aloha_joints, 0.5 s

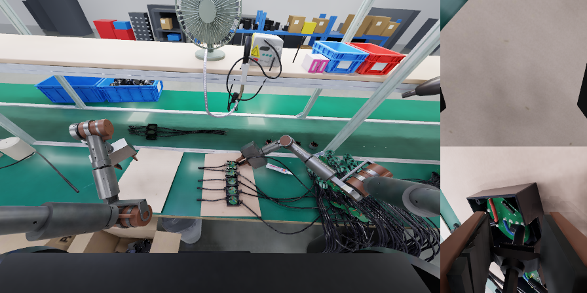R joints -55 64 57 -65 82 66 39, 647 -140 41, 4 71 -70, -37 -64 -67, 24. L joints -113 -107 75 -120 23 121 -24, 571 447 125, 26 0 -97, 59 -79 16, 72. Torso joints 547. Base. Head 0 49. Camera 150 0 720, 67 -3 -74, 0 -100 4
[-1.977, -1.859, 1.313, -2.096, 0.401, 2.119, -0.422, 1.00, -0.964, 1.112, 1.000, -1.137, 1.428, 1.158, 0.675, 0.34, 0.547, 0.000, 0.000, 0.000, 0.000, 0.851]

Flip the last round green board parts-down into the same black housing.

[-1.977, -1.859, 1.313, -2.096, 0.401, 2.119, -0.422, 1.00, -0.998, 1.070, 0.964, -1.228, 1.446, 1.054, -0.140, 0.25, 0.547, 0.000, 0.000, 0.002, 0.000, 0.850]
